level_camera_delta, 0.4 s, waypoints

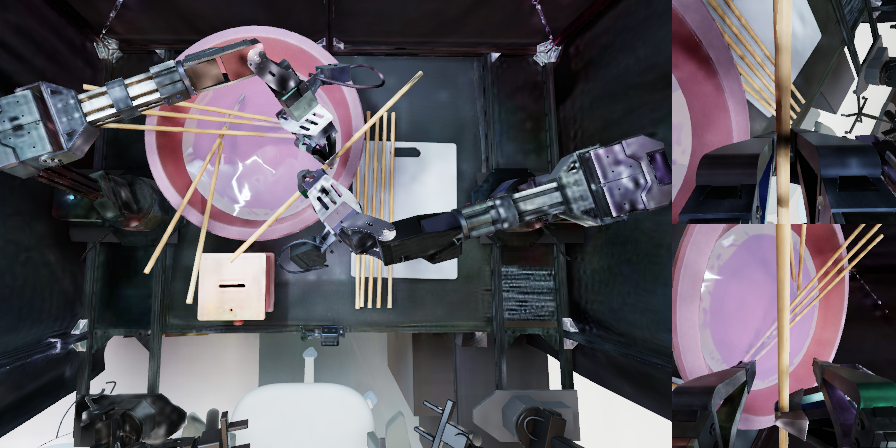R -37 605 128, -55 66 52, -47 -75 46, 50. L -2 609 173, 50 70 -50, 50 -71 -50, 5. Camera 862, 2 100 9, 100 -2 0

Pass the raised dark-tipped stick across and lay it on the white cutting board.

R498503503500500499499 L500500499500500500495
